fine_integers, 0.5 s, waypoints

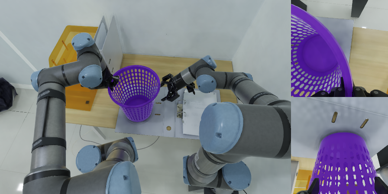R 389 20 154, -21 73 -65, -96 -28 0, 87. L 337 267 263, 1 -10 -100, -10 99 -10, 8. Camera -112 5 992, 49 10 -87, 10 -99 -5
38903,1958,15351,-19746,14909,9125,8714,33655,26664,26336,-1634,31325,-1516,798

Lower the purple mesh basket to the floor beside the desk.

38891,1965,15342,-19750,14908,9124,8760,32568,38452,40578,-5450,30763,-1488,0
